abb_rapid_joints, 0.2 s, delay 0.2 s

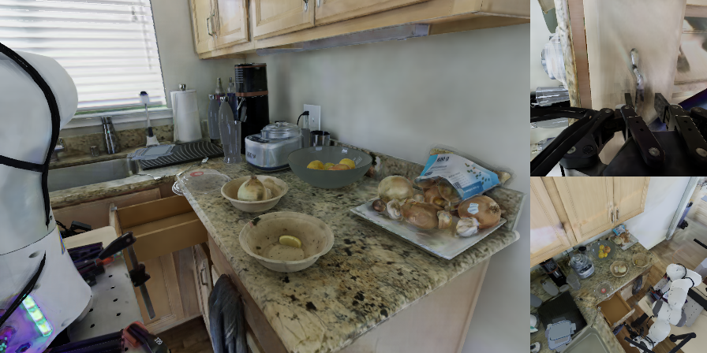R joints 107 79 -1 -83 -64 98 73, 85 508 -125, 96 -9 -25, -25 3 -97, 35. Camera 121 -493 402, 50 78 -36, 83 -55 -4
MoveAbsJ [107.2,78.8,-1.0,-82.5,-64.4,97.7,73.0], vmax, fine, tool0;
g_MoveTo 34.8;

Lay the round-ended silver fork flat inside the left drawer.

MoveAbsJ [105.1,58.6,1.9,-103.0,-66.6,106.5,70.9], vmax, fine, tool0;
g_MoveTo 35.5;
